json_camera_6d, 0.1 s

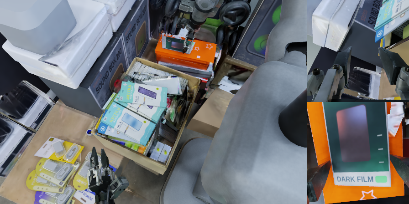R 163 -285 992, -14 39 91, 28 -87 41, 86. L -177 160 628, -26 -85 46, 43 33 84, 40. Camera 955, 0 -44 -90
{"right": {"position": [0.163, -0.285, 0.992], "rotation": [-0.950, -0.313, -0.010, 0.281, -0.865, 0.415], "gripper": 0.086}, "left": {"position": [-0.177, 0.160, 0.628], "rotation": [0.866, -0.415, -0.280, 0.430, 0.329, 0.841], "gripper": 0.040}}

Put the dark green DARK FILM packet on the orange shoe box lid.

{"right": {"position": [0.163, -0.287, 0.988], "rotation": [-0.949, -0.315, -0.009, 0.283, -0.864, 0.417], "gripper": 0.088}, "left": {"position": [-0.172, 0.155, 0.636], "rotation": [0.922, -0.325, -0.209, 0.334, 0.399, 0.854], "gripper": 0.034}}
